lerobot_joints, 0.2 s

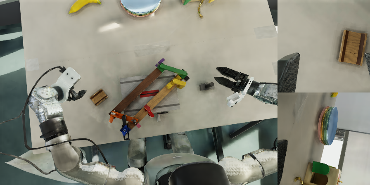R joints -74 -90 86 29 -19 -64 -22, 319 -205 170, 57 75 -34, 21 27 94, 74. L joints -82 83 -77 42 -47 20 -73, 328 306 152, 34 -37 -87, -74 -68 0, 56. Camera 176 101 833, 16 -2 -99, -10 -99 0
{"right_j1.pos": -74.2, "right_j2.pos": -89.8, "right_j3.pos": 85.9, "right_j4.pos": 29.3, "right_j5.pos": -18.5, "right_j6.pos": -64.1, "right_j7.pos": -22.3, "right_grip.pos": 90, "left_j1.pos": -81.8, "left_j2.pos": 82.6, "left_j3.pos": -77.2, "left_j4.pos": 42.1, "left_j5.pos": -47.3, "left_j6.pos": 20.3, "left_j7.pos": -73.3, "left_grip.pos": 69}

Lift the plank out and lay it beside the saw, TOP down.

{"done": true}
